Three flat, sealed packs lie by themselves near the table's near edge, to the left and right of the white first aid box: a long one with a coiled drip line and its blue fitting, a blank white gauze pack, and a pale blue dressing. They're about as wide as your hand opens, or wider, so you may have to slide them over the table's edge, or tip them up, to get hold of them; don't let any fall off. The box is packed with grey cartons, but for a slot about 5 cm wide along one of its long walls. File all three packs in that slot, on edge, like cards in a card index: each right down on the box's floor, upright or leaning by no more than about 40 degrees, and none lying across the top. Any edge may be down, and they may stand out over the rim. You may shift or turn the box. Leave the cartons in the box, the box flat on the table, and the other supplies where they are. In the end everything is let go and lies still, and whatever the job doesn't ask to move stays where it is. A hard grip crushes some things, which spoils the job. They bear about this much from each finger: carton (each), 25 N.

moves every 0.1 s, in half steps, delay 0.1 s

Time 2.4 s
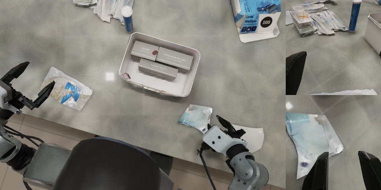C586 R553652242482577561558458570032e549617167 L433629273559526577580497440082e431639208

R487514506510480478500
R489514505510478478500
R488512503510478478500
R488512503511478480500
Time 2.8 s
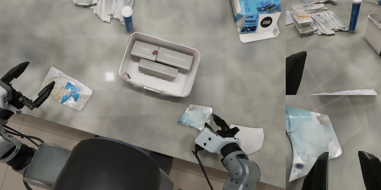C586 R551654243484576564544448573032e549616167 L433629273559526577580497440082e431639208

R487510504511478480500
R488510503511478480500
R488510502511478480500
R492506500507484488500
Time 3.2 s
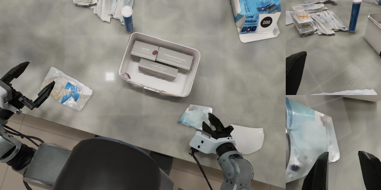C586 R549656244485573567528439574032e549616166 L433629273559526577580497440082e431639208

R492506500507484489500
R492504502509482487500
R490506503511480486500
R492506500509482487500
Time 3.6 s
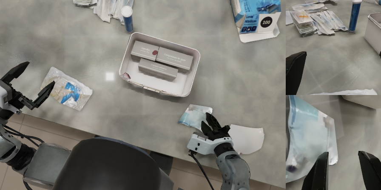C586 R548657244484571569517433573032e549615166 L433629273559526577580497440082e431639208

R492506500509482489500
R492504502509480489500
R492506500511478486500
R492504500509480489500
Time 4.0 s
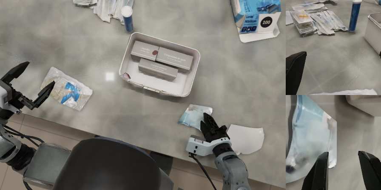C586 R547659244482569570505429570032e549615166 L433629273559526577580497440082e431639208

R492504502511478488500
R492504502511476488500
R492504502511474488500
R492506500511472488500
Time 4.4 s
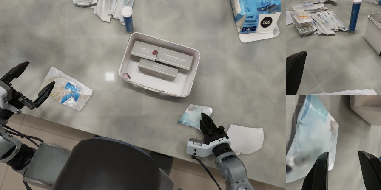C586 R546660244477566572491425566032e551615167 L433629273559526577580497440082e431639208

R494506500513470488500
R495506497511472488500
R498504499507482494500
R498500499501492498500
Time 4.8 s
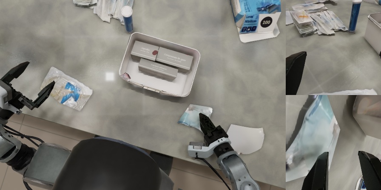C586 R545661244470563572476422558032e553614169 L433629273559526577580497440082e431639208

hold
R498496501
R499496502
R499496502
R499496502
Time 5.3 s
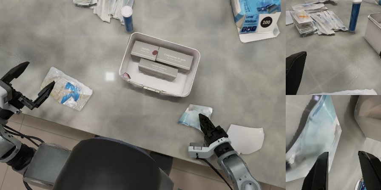C586 R545661244469563572474422557032e553614170 L433629273559526577580497440082e431639208

hold
hold
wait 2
R501506510
R502512520
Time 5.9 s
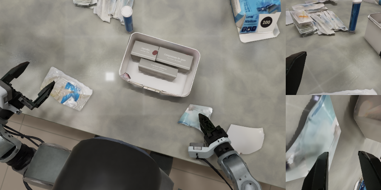C586 R545661244469563572474422557032e554614170 L433629273559526577580497440082e431639208

R501518518
R500526508
R501532504
R500534500
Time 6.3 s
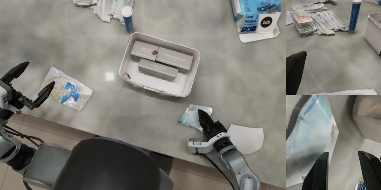C586 R545663247468562572475421556032e554617173 L433629273559526577580497440082e431639208

R501532498
R498524492
R497516488
R495514476
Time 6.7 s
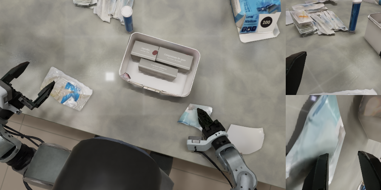C586 R545666248468560573475420555031e554619174 L433629273559526577580497440082e431639208

R492512467
R491510461
R490512459
R490512459
